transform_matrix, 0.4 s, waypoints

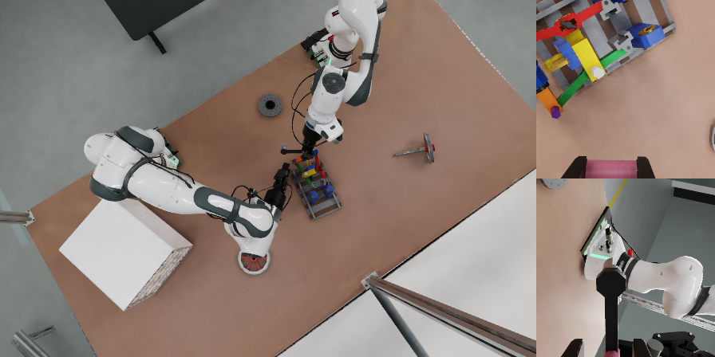R 377 -72 344, -55 77 -31, -39 9 92, 33. L 362 23 338, 21 -31 -93, 73 -58 36, 34. Camera 547 -258 1466, -16 9 -98, 56 83 -1
right matrix: -0.737 -0.385 -0.555 0.377 -0.630 0.095 0.771 -0.072 -0.244 0.918 -0.313 0.344; gripper: 0.033
left matrix: 0.648 0.732 0.212 0.362 0.755 -0.579 -0.307 0.023 -0.102 0.359 -0.928 0.338; gripper: 0.034

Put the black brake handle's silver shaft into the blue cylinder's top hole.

right matrix: -0.737 -0.384 -0.556 0.376 -0.631 0.096 0.770 -0.072 -0.242 0.918 -0.313 0.343
left matrix: 0.648 0.729 0.219 0.362 0.756 -0.580 -0.305 0.026 -0.095 0.363 -0.927 0.339; gripper: 0.000
